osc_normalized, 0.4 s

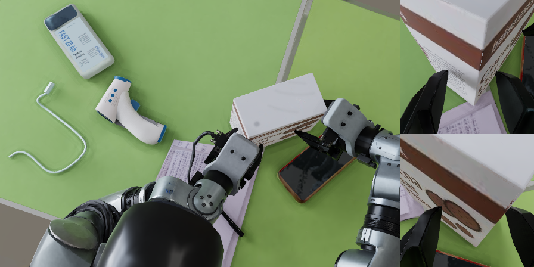R 345 -126 104, 18 79 -58, 98 -22 0, 57. L 267 -36 106, 82 -20 -53, -24 -97 -1, 45. Camera 118 -6 966, 15 6 -99, 36 -93 0

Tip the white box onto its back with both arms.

[0.033, 0.037, 0.033, 0.013, 0.079, -0.022, -0.02, 0.065, 0.021, 0.034, -0.095, 0.003, 0.015, 0.28]
